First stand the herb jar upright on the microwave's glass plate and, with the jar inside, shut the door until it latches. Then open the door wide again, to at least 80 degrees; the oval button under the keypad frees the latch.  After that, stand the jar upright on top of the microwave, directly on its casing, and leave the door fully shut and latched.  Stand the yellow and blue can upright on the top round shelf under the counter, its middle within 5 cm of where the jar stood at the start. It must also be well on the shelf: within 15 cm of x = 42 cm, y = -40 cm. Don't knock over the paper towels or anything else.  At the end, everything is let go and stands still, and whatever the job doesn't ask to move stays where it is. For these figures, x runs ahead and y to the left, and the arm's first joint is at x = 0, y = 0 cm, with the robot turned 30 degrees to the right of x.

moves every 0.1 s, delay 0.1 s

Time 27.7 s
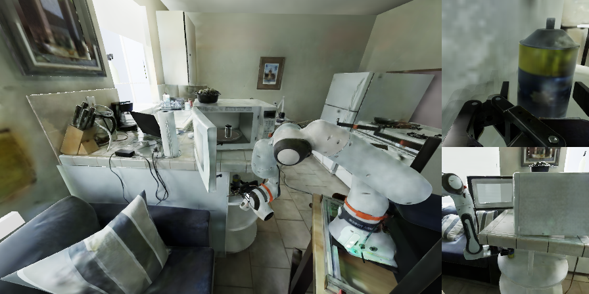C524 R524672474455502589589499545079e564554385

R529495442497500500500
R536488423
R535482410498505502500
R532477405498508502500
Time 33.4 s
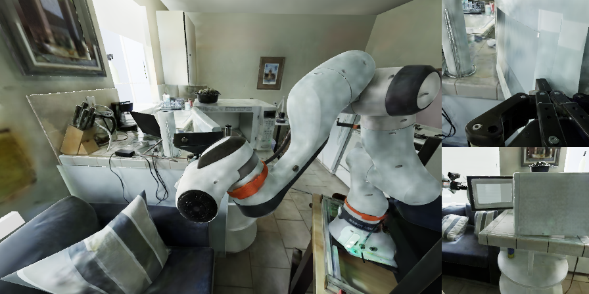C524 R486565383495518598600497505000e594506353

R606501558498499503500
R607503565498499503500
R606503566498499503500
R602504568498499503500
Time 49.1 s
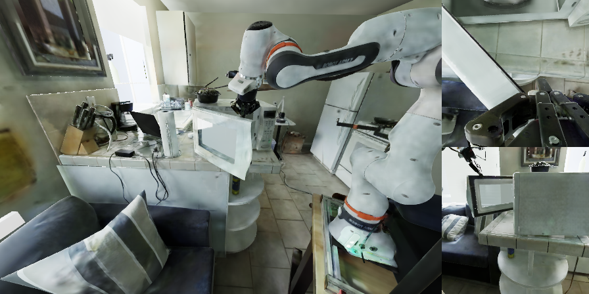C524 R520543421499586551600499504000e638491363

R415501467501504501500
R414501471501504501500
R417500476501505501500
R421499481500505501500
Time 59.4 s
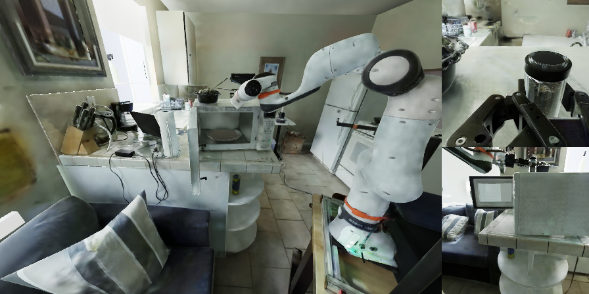C524 R525526509493519598600500507044e623494377

R502509500
R502509500
R502509500
R502509500
R502509500
R502506500499501499529
R502502500499501499529
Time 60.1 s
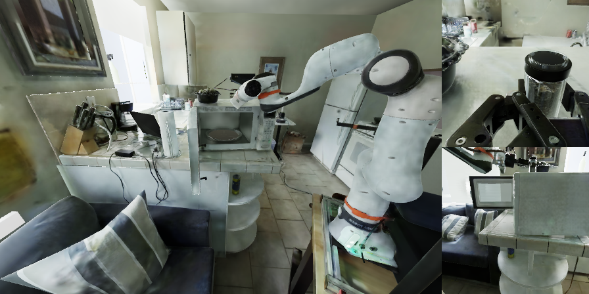C524 R525526509493518598600500507044e623494377

R502502500499501499529
R502499499499500500522
R503493481499500500513
R505489463499500501505
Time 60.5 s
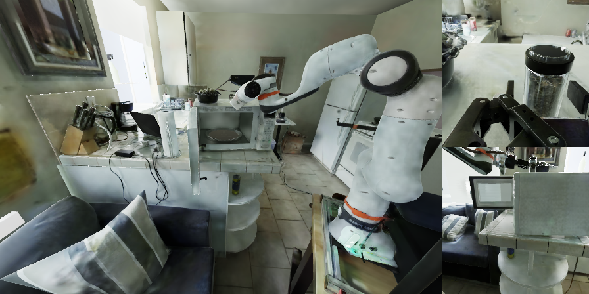C524 R525528510493519598600499507070e623494377

R504486437
R506483416
R500485405499502500491
R495488402499502500491
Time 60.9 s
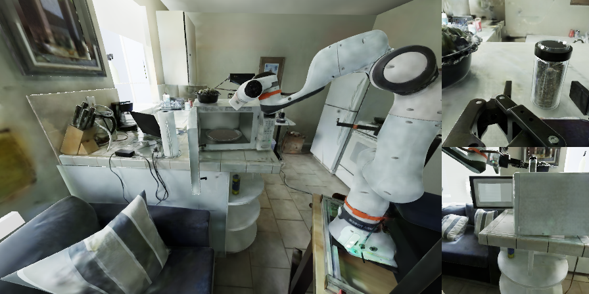C524 R521526496491518598600500509071e627492373

R488492405498502499485
R484495410498502499492
R480497414498502499486
R479497416498502498492
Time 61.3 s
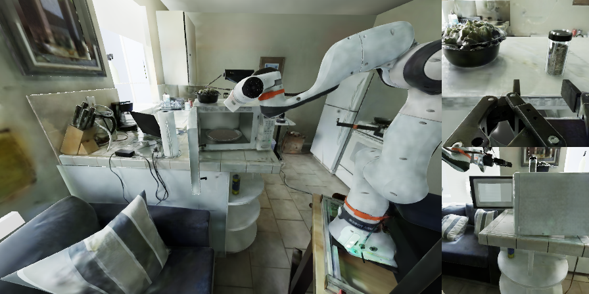C524 R513523469489518598599501511054e632491366

R478496417498503498486
R476496418498503499492
R473495420498503499486
R469495421498503499492
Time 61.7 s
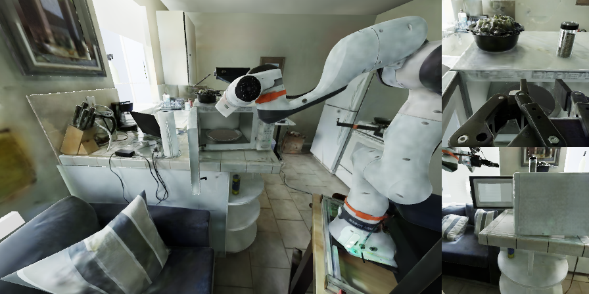C524 R504523444488518598599501512037e630491362

R467496422498503499486
R466496422498503499492
R465497422498504499486
R465497421497504499492
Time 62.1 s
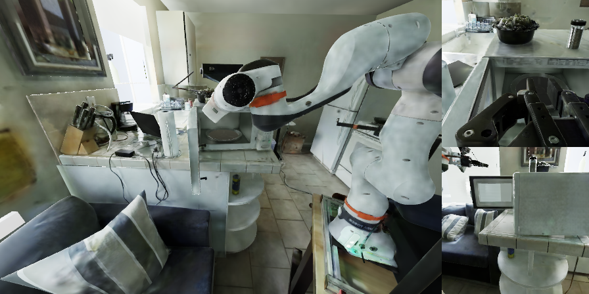C524 R493521420486517598599501514021e622492360

R464498421497504498486
R463499421496504498492
R457504426496504498489
R450508431496504497495
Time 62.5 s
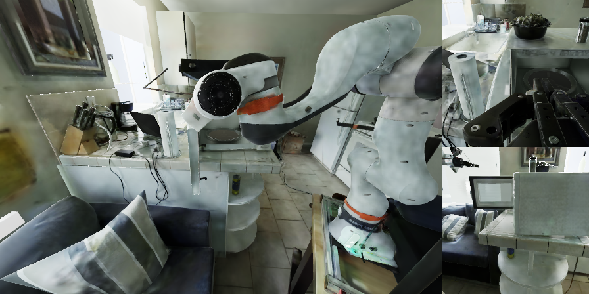C524 R482521396485516597599502515005e609497356

R440516443497504497500
R433522453498504496500
R441537467498504495500
R453550477498504495500
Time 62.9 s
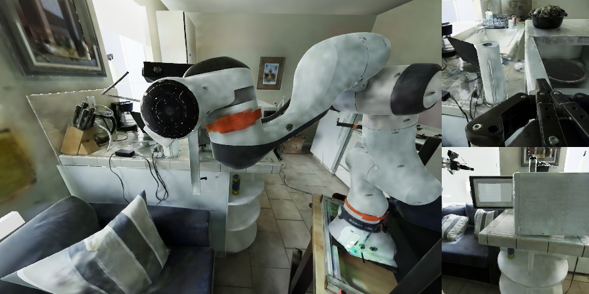C524 R464527379483518597599504517000e591508351

R476551488499505495500
R494545494500504496500
R506530497500504498500
R512518497500503499500
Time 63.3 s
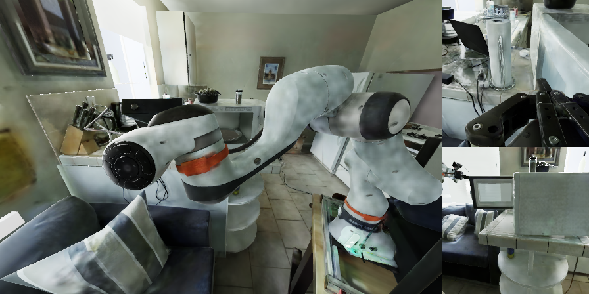C524 R454546376485519597599501515000e578521348

R514505497
R514498496
R513494497
R513492497
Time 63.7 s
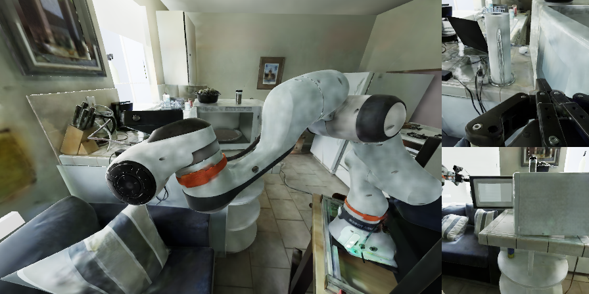C524 R454551376486519597599501515000e577522348

R513492497
R513492497
R513492497
R513492497
R512492497
R511494496
R508497497
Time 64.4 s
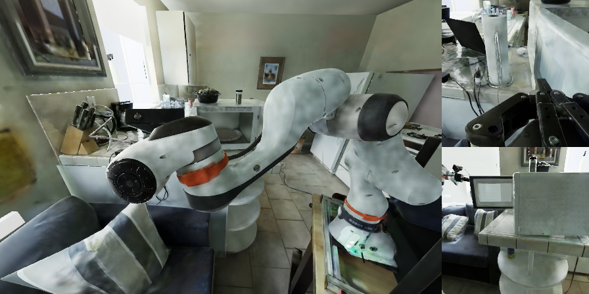C524 R456549376487519597599501513000e578521347

R505499498
R504501499
R503501499
R503501499
